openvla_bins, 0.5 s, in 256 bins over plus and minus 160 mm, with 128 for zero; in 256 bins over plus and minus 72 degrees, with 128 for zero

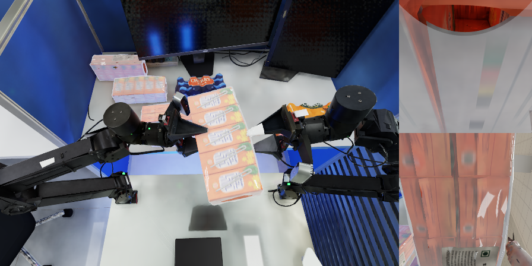R 118 16 459, -98 19 9, -17 -43 -89, 88. L 13 10 477, 98 5 -21, -17 -42 -89, 69. Camera 828, 1 -47 -88

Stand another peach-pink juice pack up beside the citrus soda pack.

98 133 132 128 128 128 255 128 127 129 128 128 128 147
